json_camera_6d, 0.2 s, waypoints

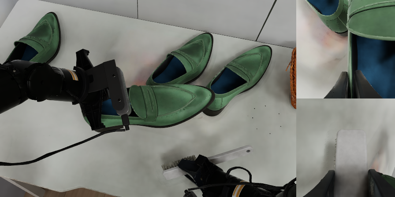R 91 169 704, -68 -19 71, -41 -70 -58, 31. L -82 -14 658, 46 7 89, 23 95 -19, 5. Camera 763, 0 -48 -88
{"right": {"position": [0.091, 0.169, 0.704], "rotation": [-0.607, 0.684, -0.405, -0.407, -0.705, -0.581], "gripper": 0.031}, "left": {"position": [-0.082, -0.014, 0.658], "rotation": [0.859, -0.294, -0.420, 0.232, 0.953, -0.194], "gripper": 0.005}}

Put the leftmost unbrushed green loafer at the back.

{"right": {"position": [0.091, 0.169, 0.704], "rotation": [-0.607, 0.684, -0.405, -0.407, -0.705, -0.580], "gripper": 0.000}, "left": {"position": [-0.139, -0.031, 0.648], "rotation": [0.800, -0.535, -0.271, 0.493, 0.844, -0.209], "gripper": 0.000}}
